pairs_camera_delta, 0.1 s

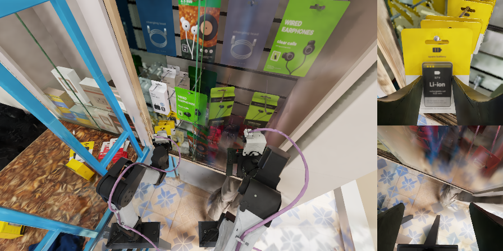R 192 134 607, -1 -30 95, 100 -3 0, 87. L -139 66 903, -11 -77 63, 99 -10 5, 38. Camera 866, -3 -62 -78

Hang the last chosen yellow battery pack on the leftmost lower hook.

R: position x=+0 y=+0 z=+0 rotation rx=+0.1 ry=+0.0 rz=-0.1 | L: position x=+2 y=-2 z=+4 rotation rx=+0.5 ry=-0.2 rz=+0.1 grip=-38
